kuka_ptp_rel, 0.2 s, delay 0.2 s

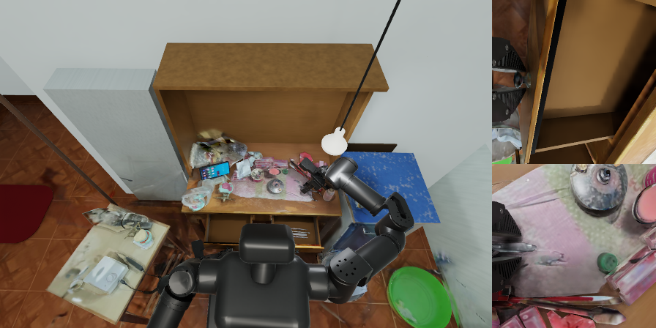R joints -74 -58 75 -102 -63 69 20, 504 -237 21, 20 25 -95, 78 -62 0, 26. L joints 63 23 14 -145 61 41 3, 189 147 -72, 49 -50 -71, 0 -82 58, 20. Camera -128 31 1230, 54 3 -84, 3 -100 -2

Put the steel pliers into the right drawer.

R: PTP_REL {A1 0.06, A2 -0.15, A3 -0.04, A4 -0.16, A5 -0.01, A6 -0.34, A7 -0.11}
R: GRIP(0.0)
L: GRIP(5.6)
